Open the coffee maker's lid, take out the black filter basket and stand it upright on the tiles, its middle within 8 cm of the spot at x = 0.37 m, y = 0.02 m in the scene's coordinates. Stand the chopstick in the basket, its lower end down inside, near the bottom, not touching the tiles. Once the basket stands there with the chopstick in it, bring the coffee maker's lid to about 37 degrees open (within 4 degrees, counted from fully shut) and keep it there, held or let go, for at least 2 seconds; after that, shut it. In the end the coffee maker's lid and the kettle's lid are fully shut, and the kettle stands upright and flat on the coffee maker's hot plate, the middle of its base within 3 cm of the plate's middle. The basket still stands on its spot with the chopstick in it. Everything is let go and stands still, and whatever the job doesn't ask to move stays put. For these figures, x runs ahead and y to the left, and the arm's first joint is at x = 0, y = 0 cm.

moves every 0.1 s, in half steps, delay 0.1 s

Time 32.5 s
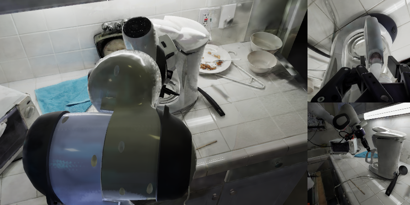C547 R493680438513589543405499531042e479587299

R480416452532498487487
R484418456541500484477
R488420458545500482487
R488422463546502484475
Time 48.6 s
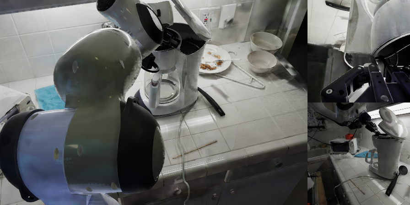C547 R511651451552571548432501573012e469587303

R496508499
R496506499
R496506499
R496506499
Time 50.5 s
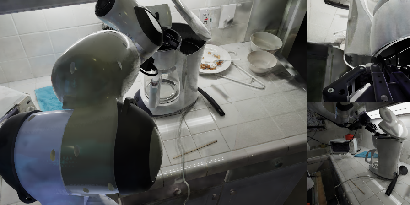C547 R510651451553569549432500573007e468587303

R501506496499500501493
R499504499
R499504499
R499504499
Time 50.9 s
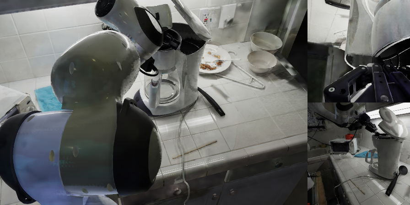C547 R511651450553569549432500574003e468587302

R499504499
R499504499
R499504499
R499504499
R499504499
R499504499
R499504499
R499504499
R499504499
R499504499
R499504499
R499504499
R499504499
R499504499
R499504499
R499504499
R499504499
R499504499
R499492499
R499480499
R499462496500500503497
R500442492503500506497
R501422487506498506497
R503404483509498506497
R501394476513496507497
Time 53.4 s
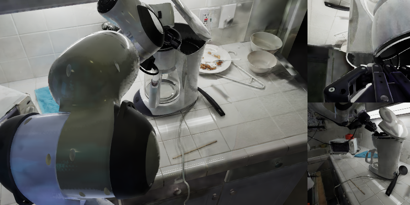C547 R511649449551570549434496575003e467587301

R497392469516496510497
R488398463517496511497
R481402462517494511497
R480424472514494505497
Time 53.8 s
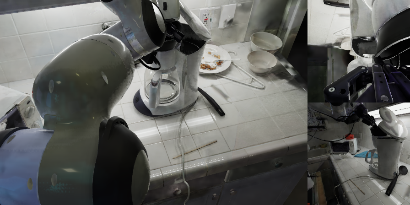C547 R512638445548570553435488575003e464588294

R484442485510494501497
R489458495506494500497
R492468500504492501497
R494470503504492501497
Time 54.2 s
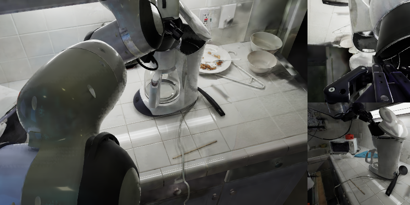C547 R510634442547569555436484575003e462588289

R493470504503492500497
R494470503503494500497
R494476503
R496482504
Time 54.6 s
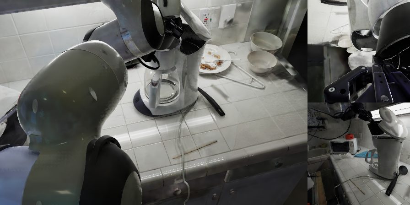C547 R510632441545569557434483573003e462588288

R500490506
R502496507
R502500507
R502502507
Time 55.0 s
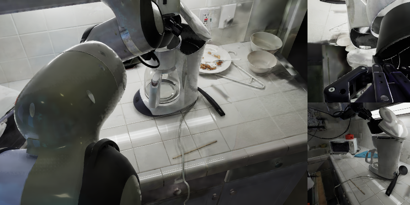C547 R509630441545568558433483572003e462588287

R502502507
R501504504
R501504504
R501502504
hold
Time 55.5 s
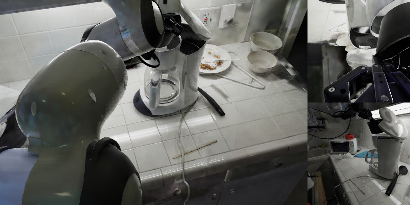C547 R510630442544568558433482572003e462588288

hold
hold
hold
hold
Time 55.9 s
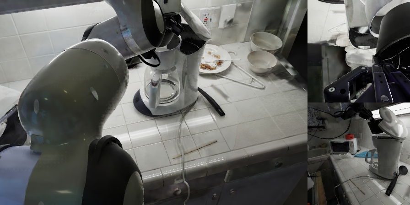C547 R510630442544569558433482572003e463588288

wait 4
R478500476
R457498455
R454498453
R441500434
R435504420
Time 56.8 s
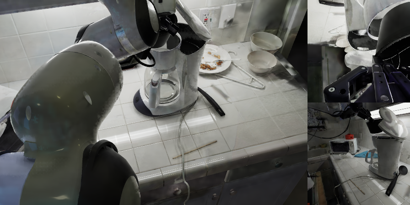C547 R505629440544569558433483572002e461589285

R447506429
R445510422
R442512419
R452514429503506500497
